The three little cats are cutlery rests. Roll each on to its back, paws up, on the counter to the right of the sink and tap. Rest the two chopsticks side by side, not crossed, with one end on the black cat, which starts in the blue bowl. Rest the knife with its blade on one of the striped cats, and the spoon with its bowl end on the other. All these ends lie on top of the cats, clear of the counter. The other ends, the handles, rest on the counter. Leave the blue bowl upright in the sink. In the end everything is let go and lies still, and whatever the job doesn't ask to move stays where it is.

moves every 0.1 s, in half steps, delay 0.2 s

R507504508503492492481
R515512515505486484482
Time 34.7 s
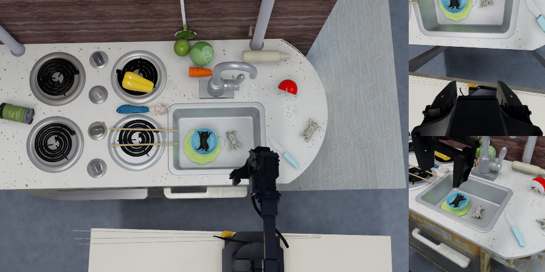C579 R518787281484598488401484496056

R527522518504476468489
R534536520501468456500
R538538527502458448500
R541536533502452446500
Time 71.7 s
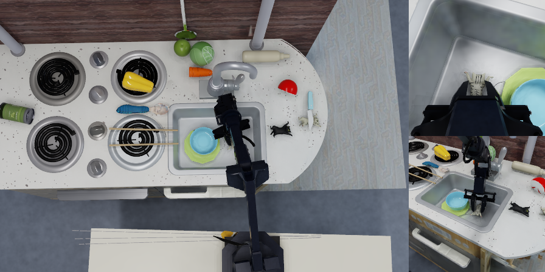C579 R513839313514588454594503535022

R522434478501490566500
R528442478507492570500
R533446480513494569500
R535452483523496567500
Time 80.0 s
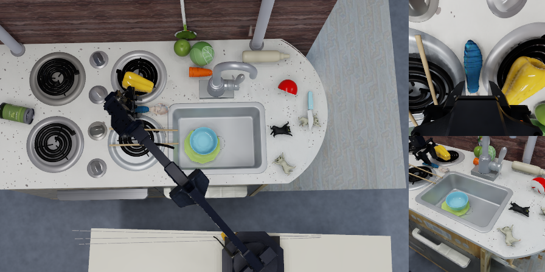C579 R449823331517596521502521402031

R500516498
R500512498
R502510496
R502510496
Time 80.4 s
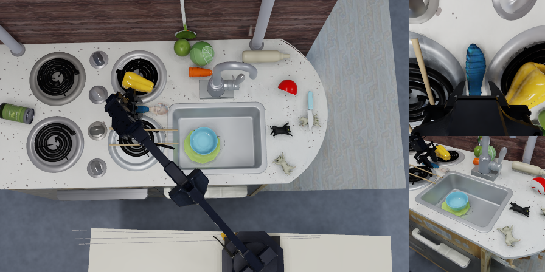C579 R449826331517596521503521402030

R502510496
R502508496
R502508496
R502508496
R502506498
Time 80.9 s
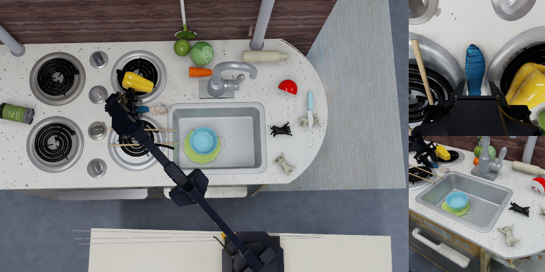C579 R449826331516596522503522402030

R502506498
R502506498
R502504498
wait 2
R500502500498500500494
R500502500498500500494
R500502498500500500488
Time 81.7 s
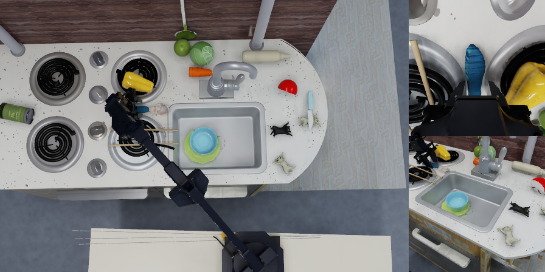C579 R449826331516596522502522402029

R500500500500500500488
R500498500500500500488
R500498500500500500489
R500498500500500500494
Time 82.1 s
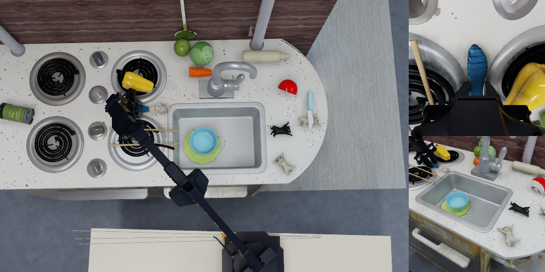C579 R449826331517596521502521402020

R500498502500500500494
R500500500500500500494
R500498502500500500504
hold
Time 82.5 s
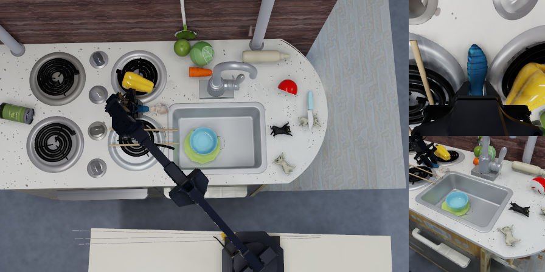C579 R449826331517596521502521402020

hold
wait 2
R504476504500502500500
R511454507
R542450495494522498500
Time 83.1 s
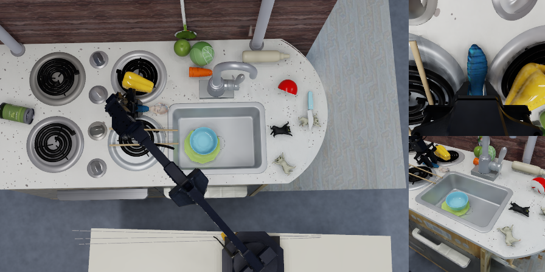C579 R449826331517596521502521402020

R569452483488540495500
R597456483490558495500
R611472486492564497500
R619482481492568495500
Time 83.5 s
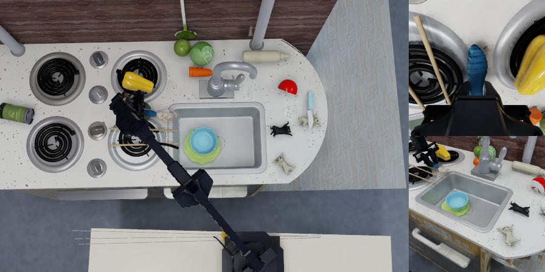C579 R457822327524597510486513402020

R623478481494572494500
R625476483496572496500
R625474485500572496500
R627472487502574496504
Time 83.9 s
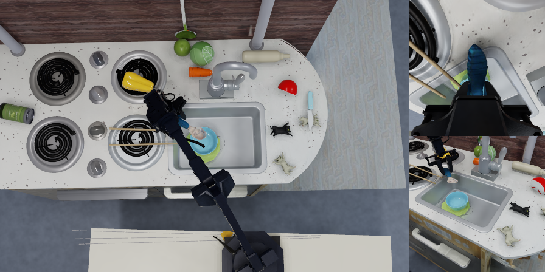C579 R480821321529595488442507419019

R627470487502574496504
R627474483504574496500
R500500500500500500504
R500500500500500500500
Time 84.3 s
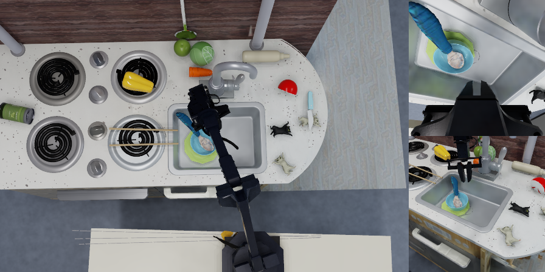C579 R503818317524593472411509456010

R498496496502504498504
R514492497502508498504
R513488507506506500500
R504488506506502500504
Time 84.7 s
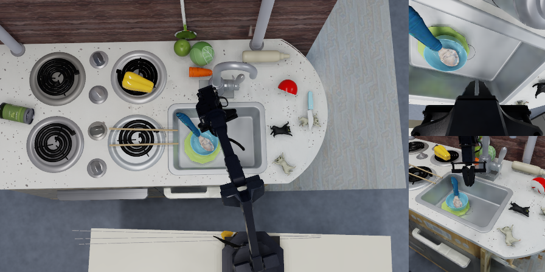C579 R505820316523592469409509459005

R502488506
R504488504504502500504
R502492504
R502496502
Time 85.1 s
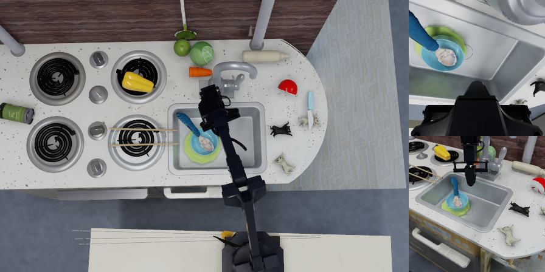C579 R506819316522593470408509461000

hold
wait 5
R498498500501496512532
R496498500502494522532
R490496505507490542523
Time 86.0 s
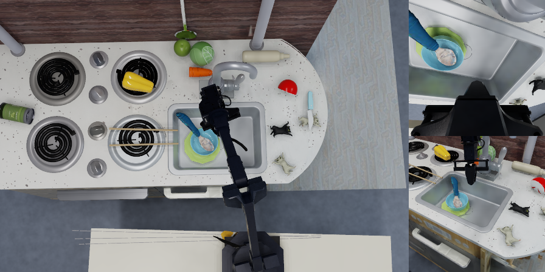C579 R506818316522593470408510462000

R484496507510488555505
R477500510519486565500
R471506512525486570500
R459520511531488566500
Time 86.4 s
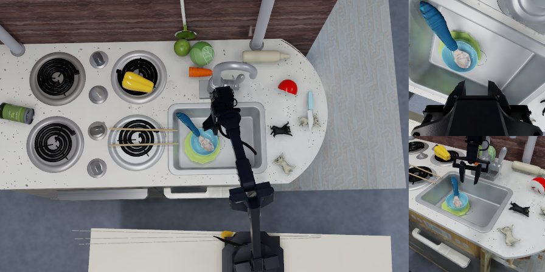C579 R503818317493597475413482455031

R451530516534490560500
R447524514544492549500
R449512516553496540500
R465508509546500525500
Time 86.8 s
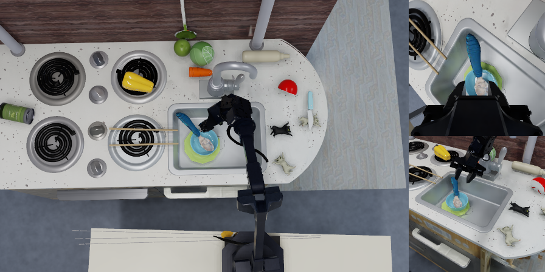C579 R493820320449586495433457439031

R477504508541504511500
R484518503524502504500
R485536493510498499500
R490528495
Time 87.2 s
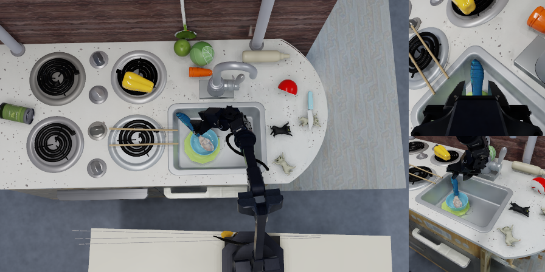C579 R487822323435573521438466429031

R493518492
R494506498
R494504498
R494504498
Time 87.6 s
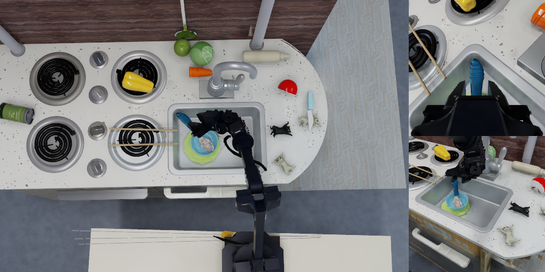C579 R486825323435572524438468428031

R494504498
R496504498
R498504498
hold
hold
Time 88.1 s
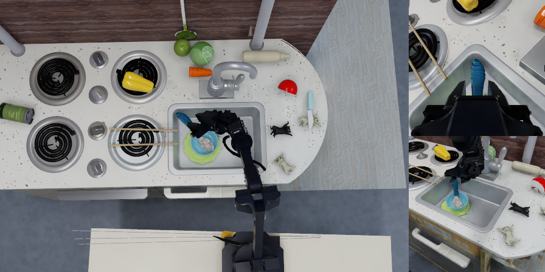C579 R486826323435572523439469427031

hold
R494514500
R484526501502496498500
R484536497
R486536497
R492528501
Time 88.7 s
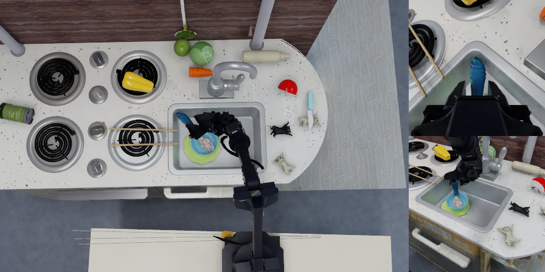C579 R484830322435573523440470426031

R496520502
R498508504
R498500504
R498498504
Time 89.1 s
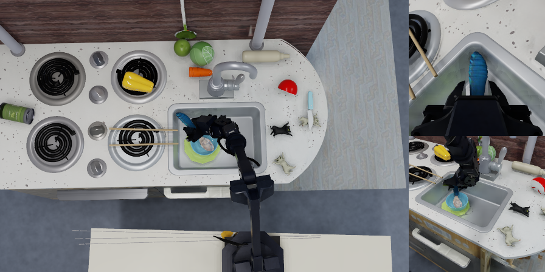C579 R483835321435573522440469426031

R500498504
R500498504
hold
hold
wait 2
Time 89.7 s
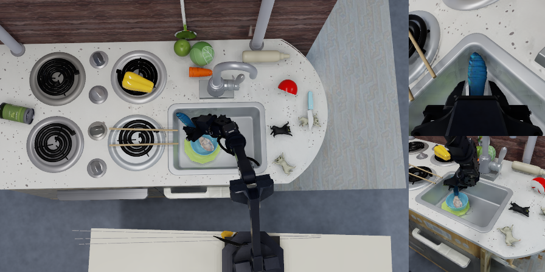C579 R482835322435573522440470426031

hold
R500498500500498498494
R500498500500500498494
R500500500500500500488
R500500498500500500488
R500500498500500500488
R500500498500498500494
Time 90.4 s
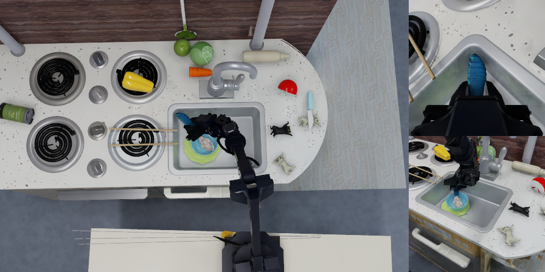C579 R482835322436573523440470426024

R500500498500500500494
R500500500500500500494
R500500500500500500504
hold
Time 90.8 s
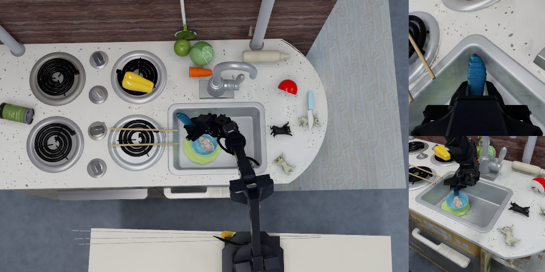C579 R482835322436573523440470426023

hold
R498482496
R498464494498498500500
R518440493492508499500
R540422495488518497500
R573434489479532491500
R607454486471548486500
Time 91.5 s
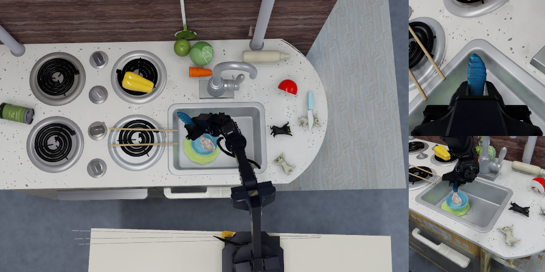C579 R484828321438576522437469429023

R621470481469556482500
R617472481471558482500
R611474484475560482500
R609476482476562480500
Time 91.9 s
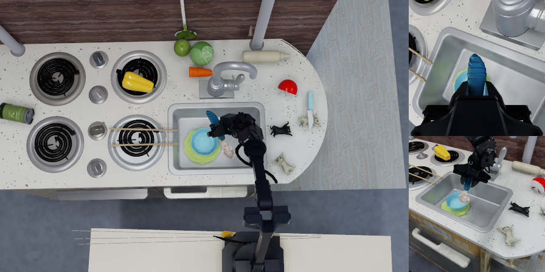C579 R503820318455586523415466460023

R607484478478564478500
R605490476480564475500
R604496472480566475500
R606502470482568477500
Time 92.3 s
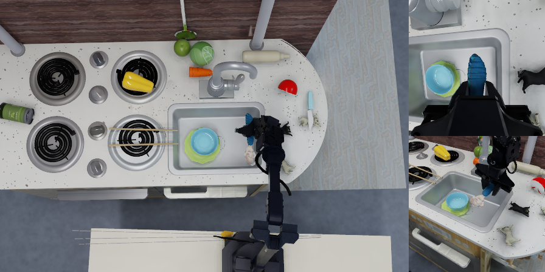C579 R524817315480595523403479506023

R606510466484568477500
R606514466484566475500
R584528468487552481500
R562538469489540487500
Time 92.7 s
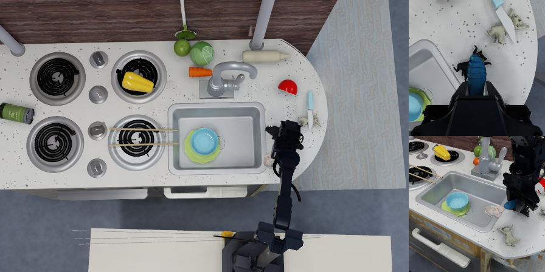C579 R545817310507598516415498552023

R535540479493524492500
R519536489498512496500
R510526493500506498500
R506518494
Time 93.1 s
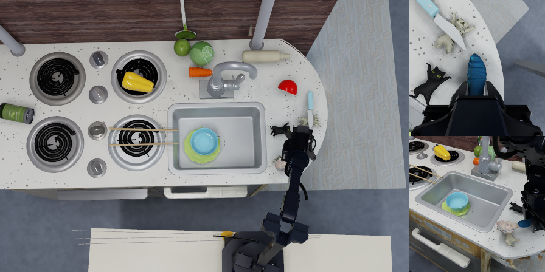C579 R555823306519598507429508570023

R504510496
R504506496
R504502498
R504502498
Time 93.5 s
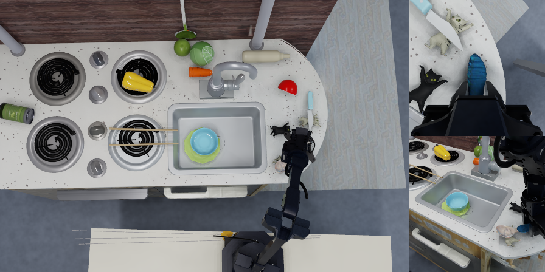C579 R556826306519598507430509571023

R504502498
R504502498
hold
hold
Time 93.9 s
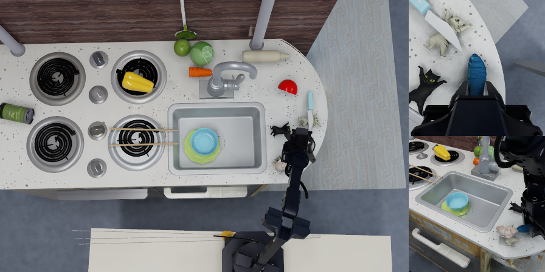C579 R556826306519598507430509571023

hold
R500500500500500500514
R500500500500500500510
R500500500500500500506
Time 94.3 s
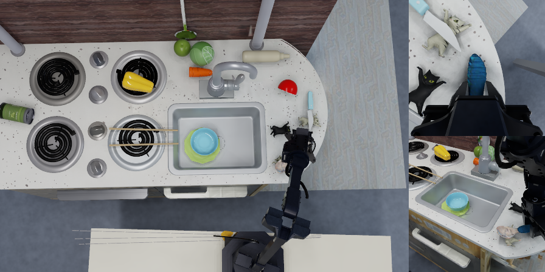C579 R556826306519598507431509571023

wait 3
R494480504
R491460509502498502500
R465444513504498502500
R441430516508498501500
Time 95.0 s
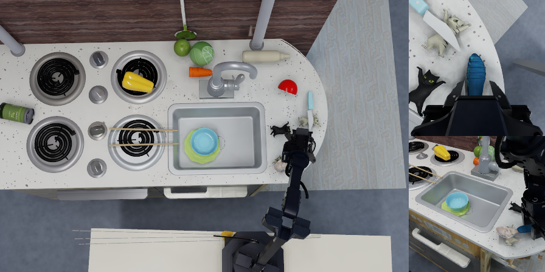C579 R556826305519598506431509572033

R405444519508494505500
R381458517509494507500
R371468517507498510500
R367470522505502510500
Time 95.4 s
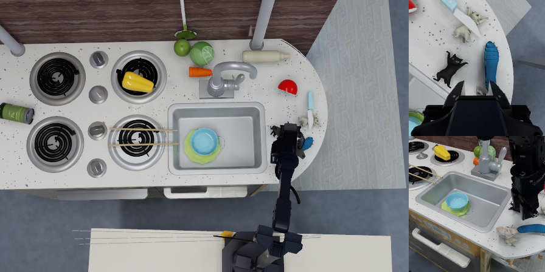C579 R545815308518598511431505572033

R367484518499510510500
R365494516495516510500
R362504510491522511500
R364510506489528509500
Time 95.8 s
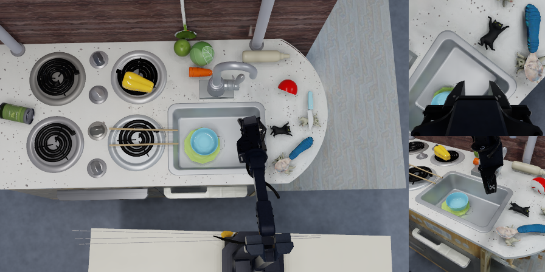C579 R521811311512599512438498578033

R364510504490532507500
R364512502490532507500
R361510498492532507500
R361506496494532504500
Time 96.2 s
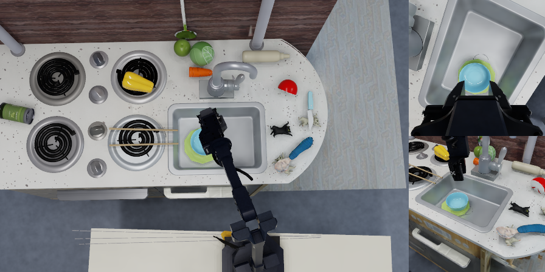C579 R496813313508600505460499592033

R363504490494528504500
R363502486496528506500
R383506485496522506500
R401508483498516506500
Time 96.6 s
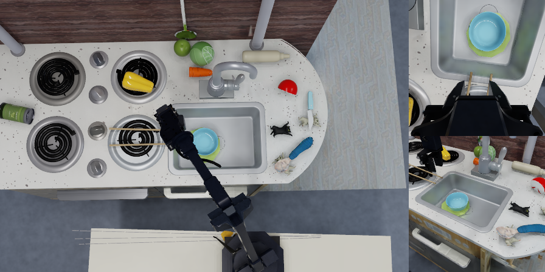C579 R471814314504600501486500599033

R435518487498510504500
R459526491498504504500
R479518493
R490506495
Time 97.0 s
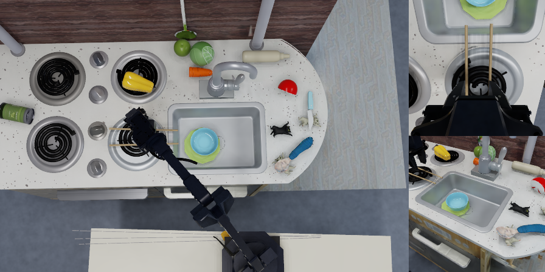C579 R455816312500600500498500600033

R492496497
R490494497
R492494497
R492496497
R492496499
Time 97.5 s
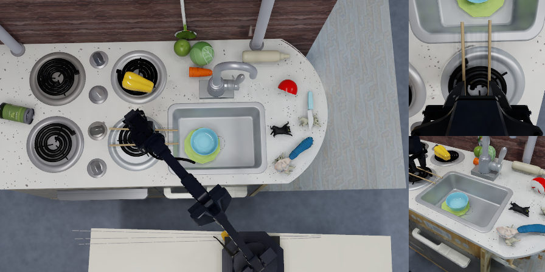C579 R454819312501600499499501600033

R494498496
R498498498
hold
hold
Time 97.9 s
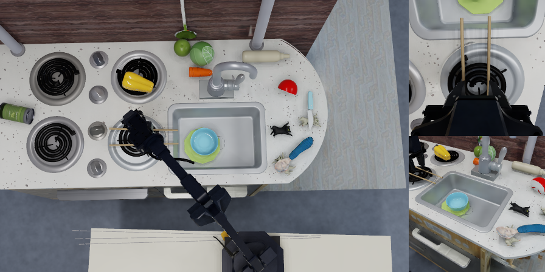C579 R453818311500600499499501600033

hold
R500500500500500500523
R500500500500500500523
R500500500500500500514
hold
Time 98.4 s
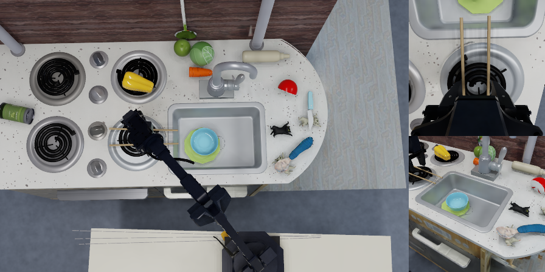C579 R453818311500600499499501600047

hold
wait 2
R504514500500500498500
R508526499500500496500
R508530499
